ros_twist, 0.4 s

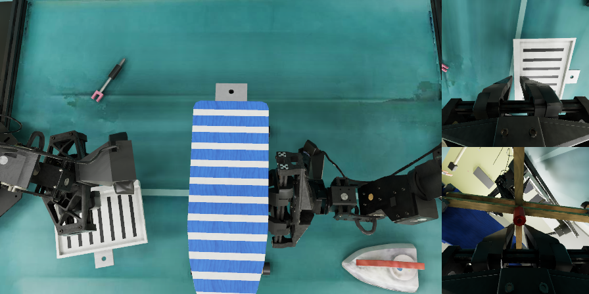R -65 -7 144, 1 100 0, -66 0 -75, 11. L -37 224 79, 4 -15 -99, -98 -18 -1, 10. Camera -164 5 799, 27 1 -96, 0 -100 -1

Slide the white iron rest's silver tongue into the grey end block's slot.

right_twist: {linear: {x: 0.000, y: 0.000, z: 0.000}, angular: {x: 0.00, y: 0.00, z: 0.00}}
right_gripper: {position: 0.000}
left_twist: {linear: {x: 0.211, y: -0.079, z: 0.093}, angular: {x: -0.01, y: 0.01, z: -0.15}}
left_gripper: {position: 0.000}
